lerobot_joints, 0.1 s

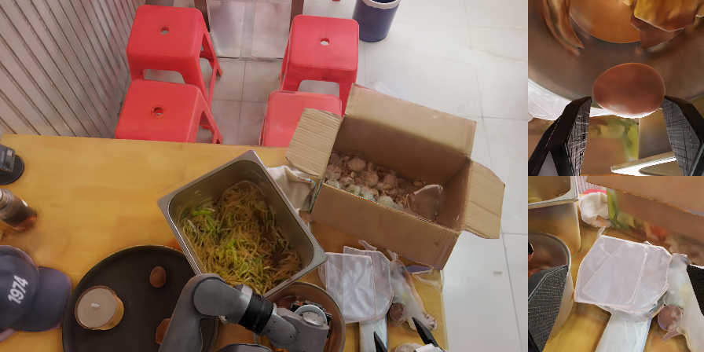R joints 22 -19 -67 -36 30 42 73, 167 -279 169, 89 37 -26, 37 -93 -5, 82. L joints -119 7 -91 -10 7 15 -75, 198 -106 128, 37 -8 -92, 22 98 1, 48. Camera 56 -10 1092, 42 1 -91, 6 -100 1
{"right_j1.pos": 21.9, "right_j2.pos": -18.6, "right_j3.pos": -67.3, "right_j4.pos": -35.6, "right_j5.pos": 30.0, "right_j6.pos": 41.8, "right_j7.pos": 73.4, "right_grip.pos": 100, "left_j1.pos": -118.8, "left_j2.pos": 7.1, "left_j3.pos": -90.7, "left_j4.pos": -10.1, "left_j5.pos": 7.1, "left_j6.pos": 15.4, "left_j7.pos": -75.4, "left_grip.pos": 58}

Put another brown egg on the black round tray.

{"right_j1.pos": 21.9, "right_j2.pos": -18.6, "right_j3.pos": -67.3, "right_j4.pos": -35.6, "right_j5.pos": 30.0, "right_j6.pos": 41.8, "right_j7.pos": 73.4, "right_grip.pos": 100, "left_j1.pos": -118.8, "left_j2.pos": 7.2, "left_j3.pos": -90.0, "left_j4.pos": -9.8, "left_j5.pos": 6.5, "left_j6.pos": 15.9, "left_j7.pos": -75.5, "left_grip.pos": 54}
